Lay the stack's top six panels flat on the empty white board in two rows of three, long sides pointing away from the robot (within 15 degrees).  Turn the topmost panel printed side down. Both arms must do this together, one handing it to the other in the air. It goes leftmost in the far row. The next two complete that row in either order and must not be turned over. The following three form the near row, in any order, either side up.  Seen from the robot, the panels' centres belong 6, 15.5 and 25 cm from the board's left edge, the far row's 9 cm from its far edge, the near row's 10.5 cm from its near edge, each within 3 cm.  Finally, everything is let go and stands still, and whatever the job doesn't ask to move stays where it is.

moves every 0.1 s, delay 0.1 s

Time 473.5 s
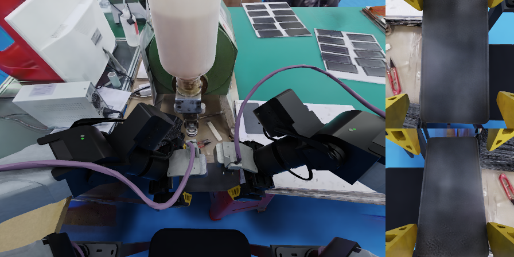C557 R521607283441581497497501600071 L497609284560580504504502400090

R514498500 L491496499
R520498501501507500500 L483494501499497500500
R521497500502513502500 L477495502498494501500
R517496499503519503500 L474498506497489501500
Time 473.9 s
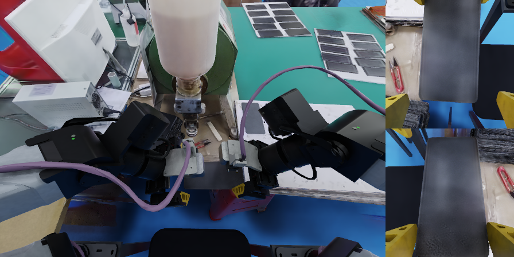C557 R525609283442581499501502600071 L495607284560580506506503400090

R511495504504523503500 L475502506496486502500
R507496509504526503500 L476505508495483503500
R504498512504528503500 L477506511494481503500
R502498512505529504500 L478506512494479503500
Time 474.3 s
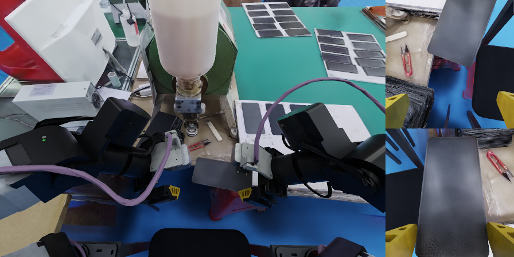C557 R530610282443581512523501597071 L488605287559579513519502402090

R501496513505530504500 L478506513494478503500
R502495515506531504500 L479506512495478503500
R502494516506531504500 L479506513495478503500
R503495516507532505500 L479506514495478503500
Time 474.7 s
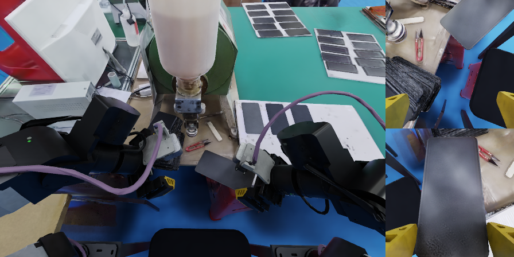C557 R530612283448581528547499588071 L483605291555581522538500408090

R504495516507532505500 L478507514495478503500
R506495516507533505500 L478507514495477503500
R506494517508533505500 L479506514496477503500
R508494518508533506500 L479506514496477503500
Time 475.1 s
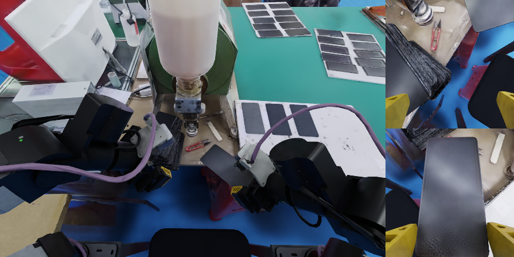C557 R531615284458580542569498573071 L478605295548582531556498417090

R509495518509533506500 L479506514496477503500
R511496518509533506500 L479505515496477502500
R512498517509533506500 L480505516496477502500
R515502517508533505500 L481504517496477502500
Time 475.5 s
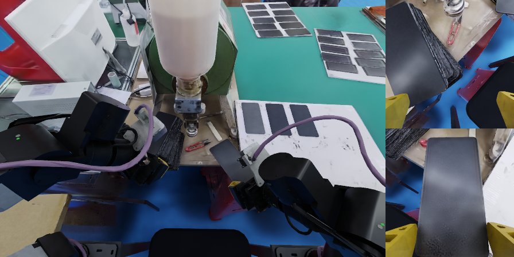C557 R533617286471578555586496551071 L473606299540584538572497431090

R518504517508533505500 L483504518496477503500
R514500514508525505500 L488503514497483502500
R512498513508522505500 L492501515498485502500
R510498512508519504500 L494499515499486501500
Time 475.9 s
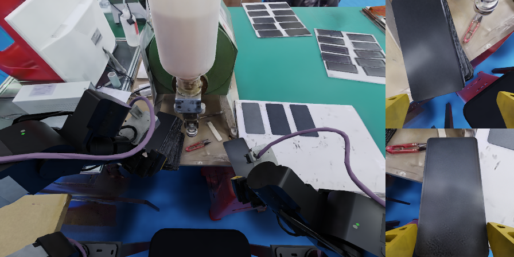C557 R538621289486577563596496526071 L469607302531586541583496445090

R510499512507517504500 L495499516499487501500
R509500510507515503500 L496499515499488501500
R507496509507511503500 L496499513499491501500
R506496510507511502500 L497499513499491501500
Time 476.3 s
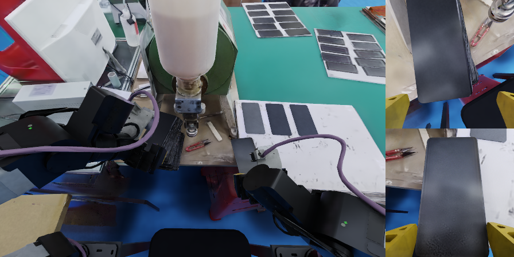C557 R541623290494575566599497512071 L468608305527586543589496454090

R506496509507510502500 L498499513499492502500
R507498509506511501500 L498500513499491502500
R508498508506511501500 L498500512499492502500
R505496508506508501500 L498500509500494501500
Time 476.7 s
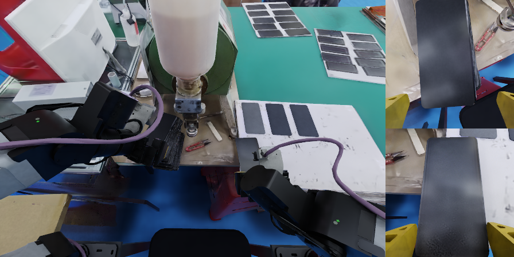C557 R542625291499574567600498504071 L468608308523587544591496459090

R504494507506506501500 L498500507500495501500
R502493507506504501500 L499499506500497501500
R502493506505503501500 L499499506
R502493506505503500500 L500499505
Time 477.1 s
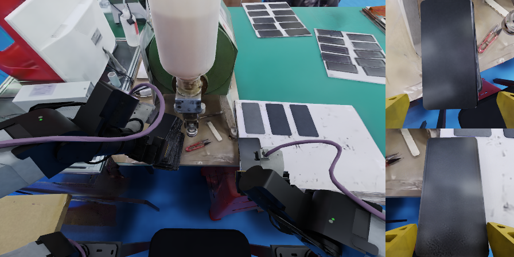C557 R543625291501574567600499500071 L468608309522587545592496462090

R502493506505503500500 L500499505
R501493505505502500500 L499500504
R500495504503501500500 L499500503
R500496502
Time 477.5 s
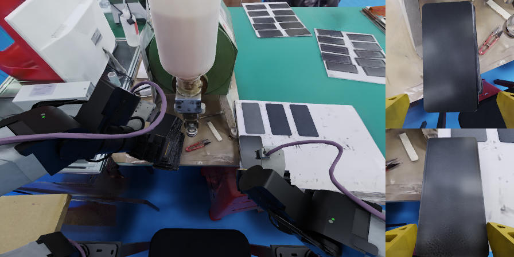C557 R544624293502572570600498498071 L468608310521587545593497463090

R499498501
R499498500
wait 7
R504501502 L501507500
R508504503 L501513500500499500500
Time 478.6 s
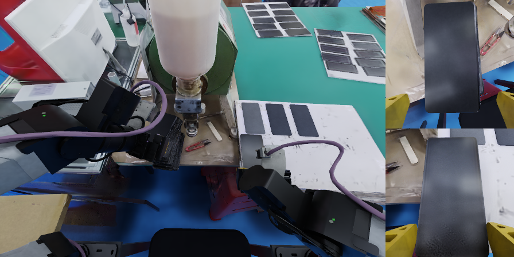C557 R544624293503571570600499498071 L468608310520587545593497464090

R514508505 L501516500
R518514505 L500518500
R514515502 L501515499
R509514502498497500500 L501512500
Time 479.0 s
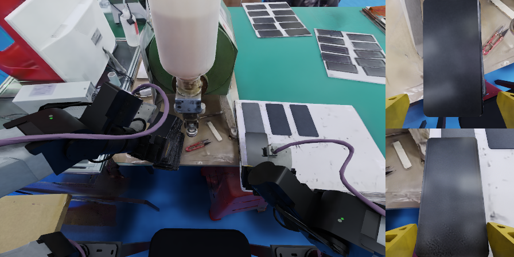C557 R548624295504570572600499496071 L468610310520587545593497465090

R505514502498497501500 L501510500
R507515502498498501500 L501510499
R505513501498498501500 L500510498
R502512500499497501500 L500510498
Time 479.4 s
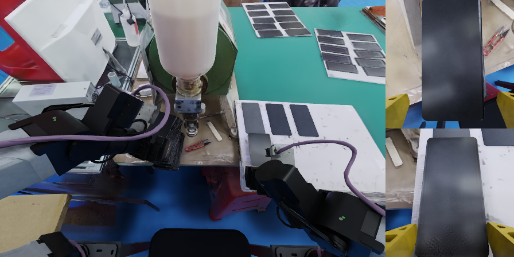C557 R551627296504570571600498496071 L468611311520587546593497465090

R500513500499497501500 L500510498
R500515499 L500510498
R500513500 L500509497
R499511500 L500508497
